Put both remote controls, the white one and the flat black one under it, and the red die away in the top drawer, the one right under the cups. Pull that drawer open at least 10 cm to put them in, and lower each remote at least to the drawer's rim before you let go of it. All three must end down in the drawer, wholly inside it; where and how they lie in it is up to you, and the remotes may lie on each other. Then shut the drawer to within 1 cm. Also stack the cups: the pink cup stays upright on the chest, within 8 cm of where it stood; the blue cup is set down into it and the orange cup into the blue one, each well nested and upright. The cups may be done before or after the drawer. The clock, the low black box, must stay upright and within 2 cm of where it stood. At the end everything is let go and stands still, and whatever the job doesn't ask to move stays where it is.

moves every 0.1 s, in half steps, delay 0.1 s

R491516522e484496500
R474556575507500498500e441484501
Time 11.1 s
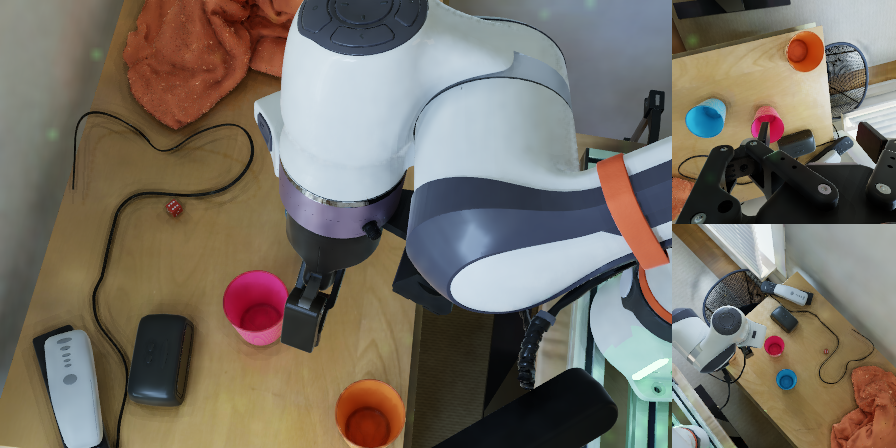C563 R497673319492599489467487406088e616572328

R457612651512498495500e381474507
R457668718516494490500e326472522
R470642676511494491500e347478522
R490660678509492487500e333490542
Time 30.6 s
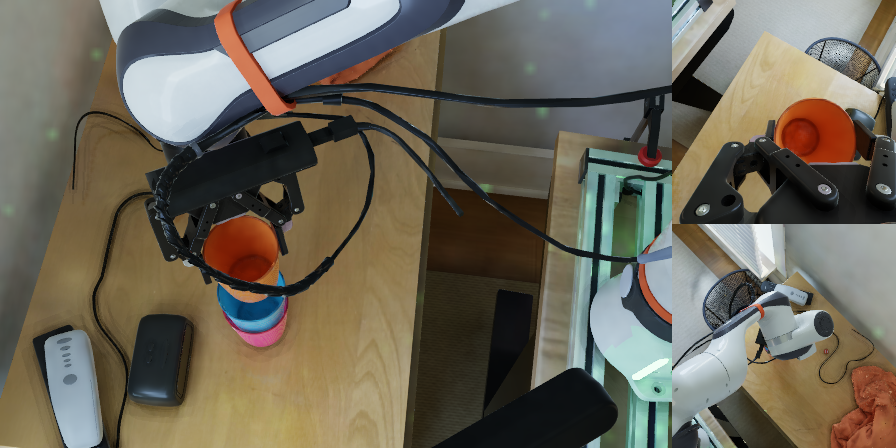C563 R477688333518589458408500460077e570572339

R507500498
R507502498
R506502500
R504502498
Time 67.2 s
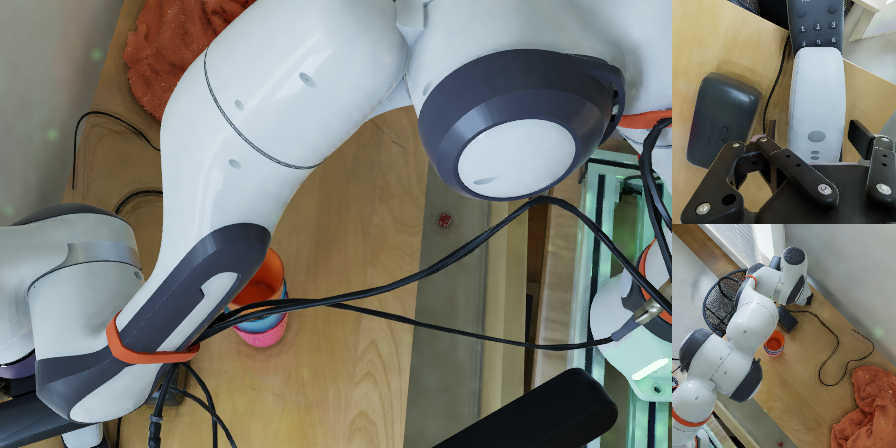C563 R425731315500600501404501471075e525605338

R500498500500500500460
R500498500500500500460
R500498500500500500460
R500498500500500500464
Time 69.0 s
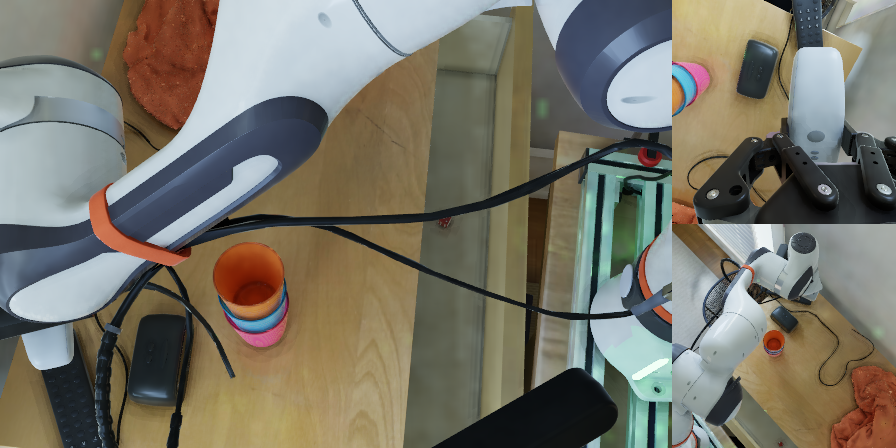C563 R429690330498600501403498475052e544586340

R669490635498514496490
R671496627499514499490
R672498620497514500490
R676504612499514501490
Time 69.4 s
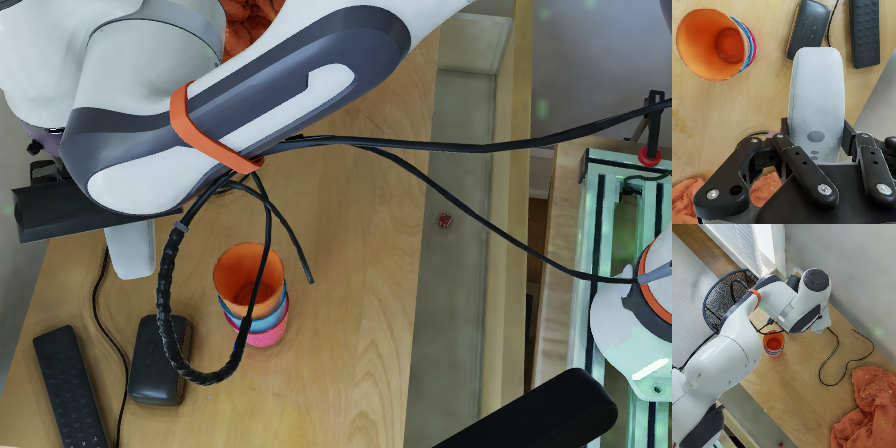C563 R448688352501600501402502481052e558577342

R677508608497514503490
R679514599499514504490
R682518593499516504490
R681522588499516504490
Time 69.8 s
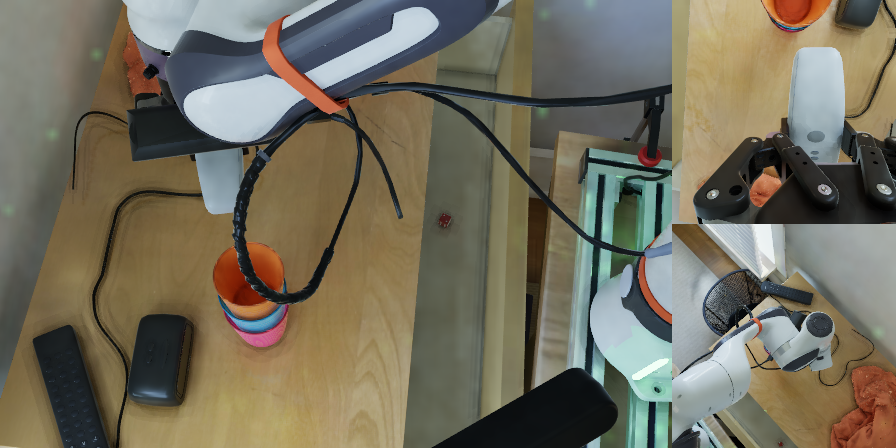C563 R471691371502600500401502488052e572571340

R681524585499516504490
R680524584499514504490
R678526582499514504490
R674526581500514506490
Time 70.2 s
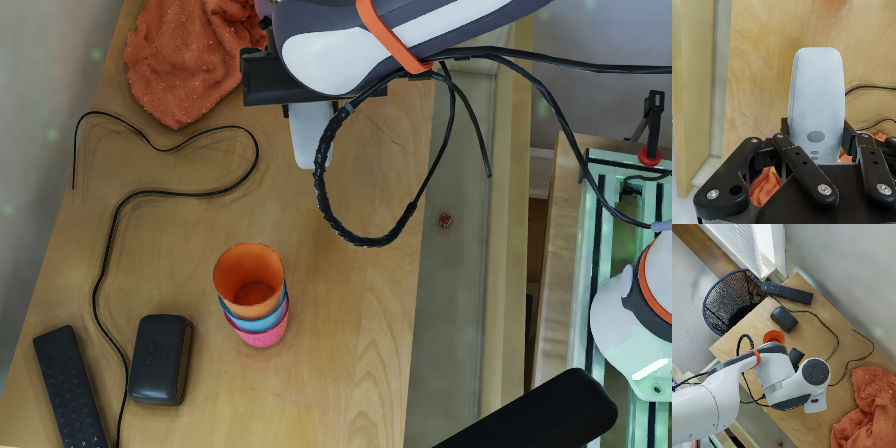C563 R492694386502600500400502494052e583569337

R671526581500514506490
R668526582502514504490
R668526584502514504490
R665534585503514503490
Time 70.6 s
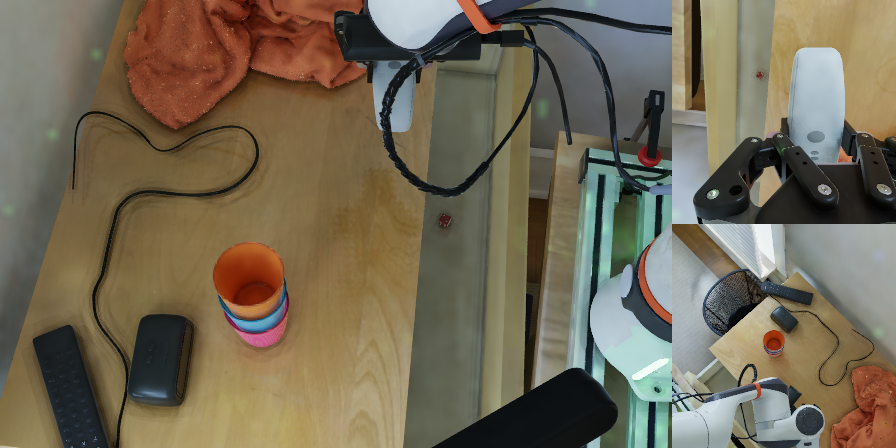C563 R517699401501600499400501501052e591568335

R663540585501514501490
R648570577501514501490
R631596573501512501490
R597640556501508499490
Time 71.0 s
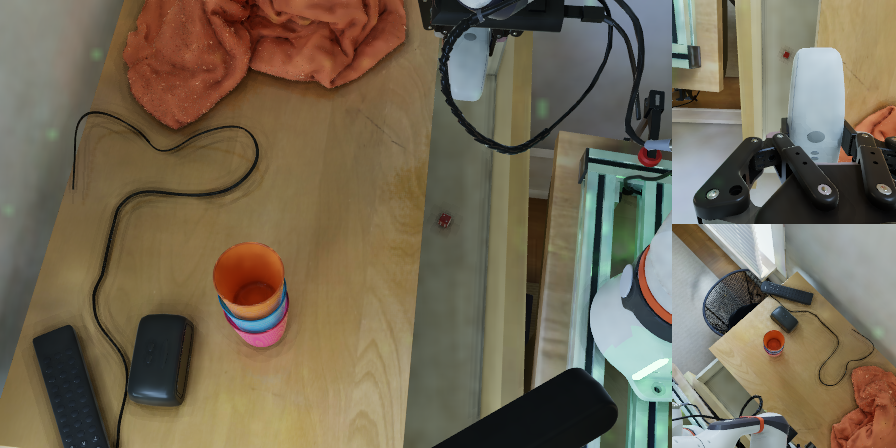C563 R543706417499600500400499510052e593569339

R571672541
R535692523
R513704512
R503686508
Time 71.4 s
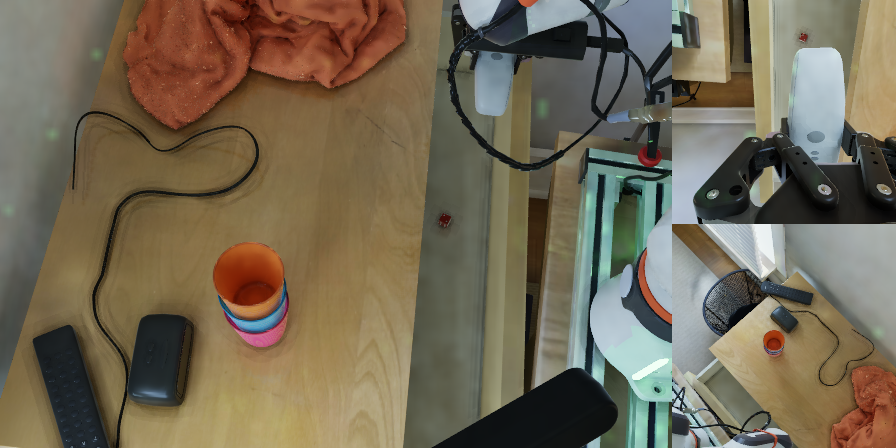C563 R553727423499600502401498512052e581573355

R495666509
R495634512
R497608513
R498582511
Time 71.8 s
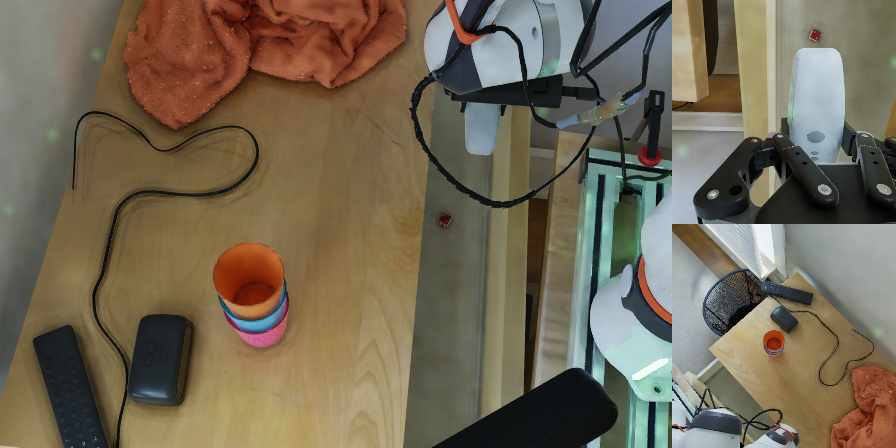C563 R553750422502600501401501511052e567585375

R499566510
R499544507
R499526504
R499512501
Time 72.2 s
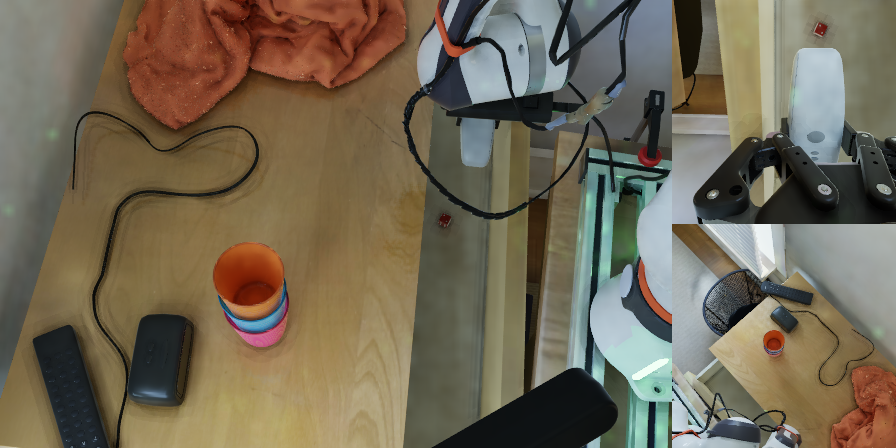C563 R553760424502600500401502511052e564592384

R500504500
R500502500499504504514
R501502499500504503507
R503502500499502501507
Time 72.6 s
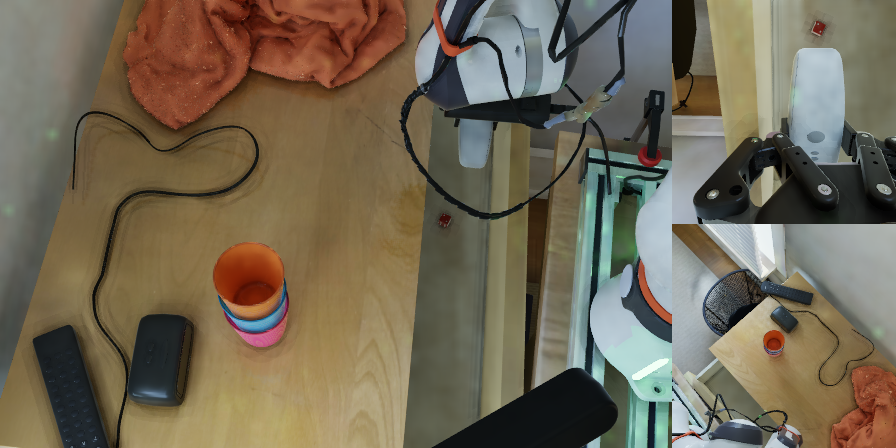C563 R552761424501600500401501511052e564594386

R503502497
R501502496
R498502496
R500502497
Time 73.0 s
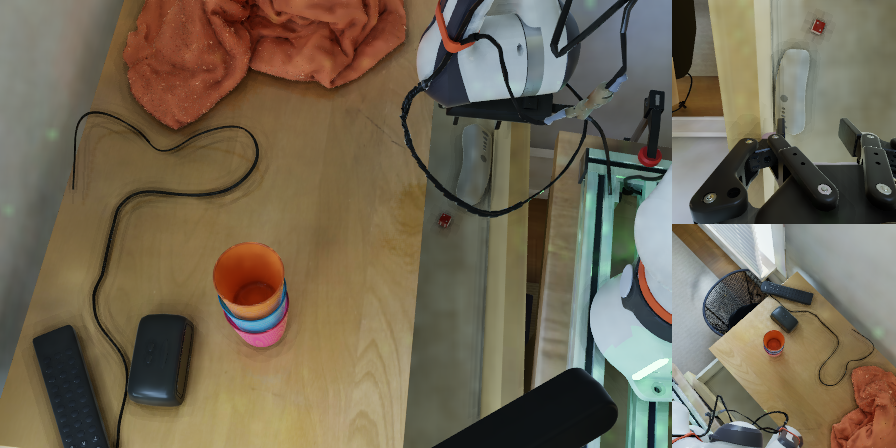C563 R552761424500600500401500512059e565594386

hold
hold
hold
hold
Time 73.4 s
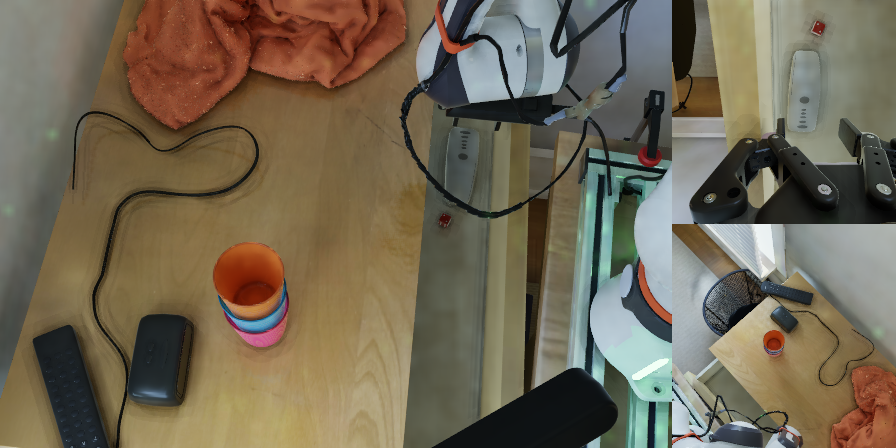C563 R552761424500600500401500512059e565594386

R500474500
R499448499
R488396492
R478348486
R448320465500498500500
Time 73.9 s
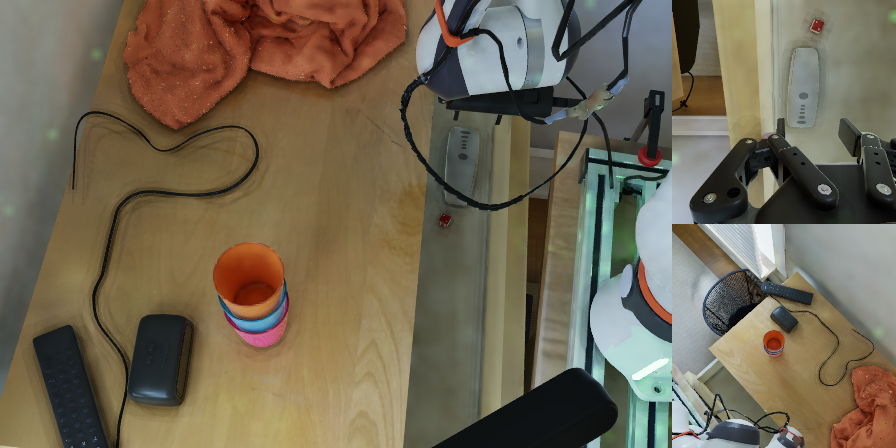C563 R552758425500600500401500512059e565592384

R421308441500496500500
R394332415499492501500
R381358403499490501500
R372392398499488501506
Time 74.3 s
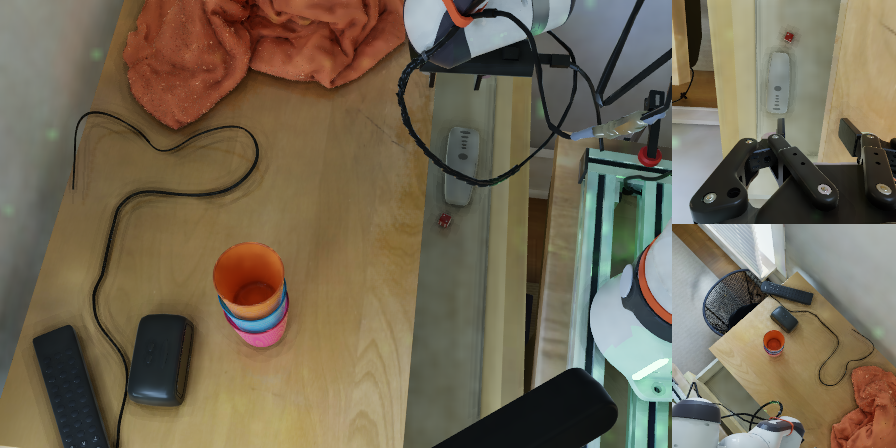C563 R538733422500600500400500507059e570577362

R371418402500488500506
R368436402500488497506
R362446405500488497500
R360452408501488496500
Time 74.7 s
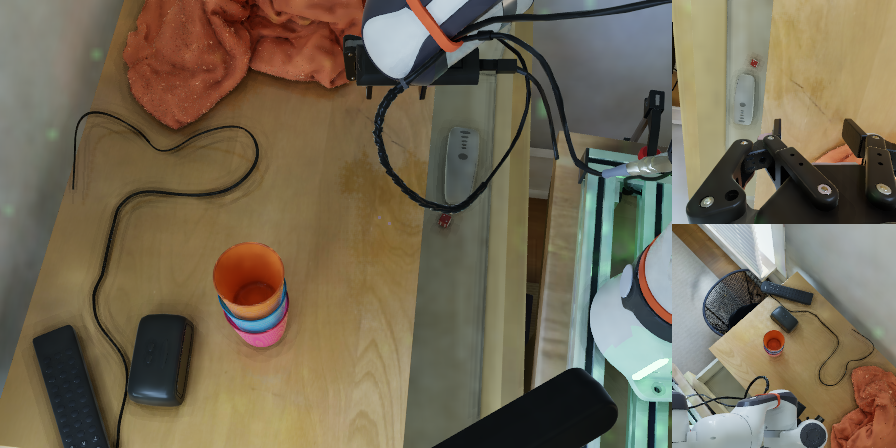C563 R516721408499600500400499498066e574572350

R360456408501488496500
R361462404501488496505
R362470402501488496505
R365480399502488494505
